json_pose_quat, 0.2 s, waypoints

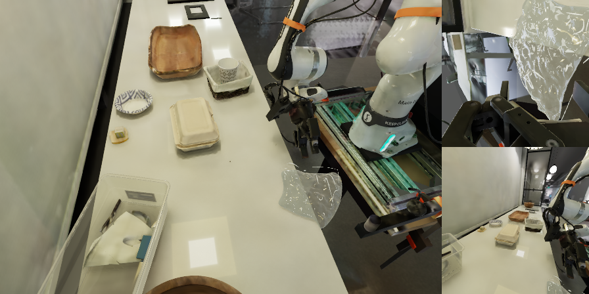R 246 39 80, 9 88 -47, -5 -47 -88, 74. Camera 651 474 716, -17 -64 -75, -97 25 0
{"arm": {"position": [0.246, 0.039, 0.080], "rotation": [0.514, -0.856, 0.042, -0.024], "gripper": 0.074}}

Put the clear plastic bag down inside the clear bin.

{"arm": {"position": [0.251, 0.050, 0.033], "rotation": [0.525, -0.849, 0.043, -0.025]}}
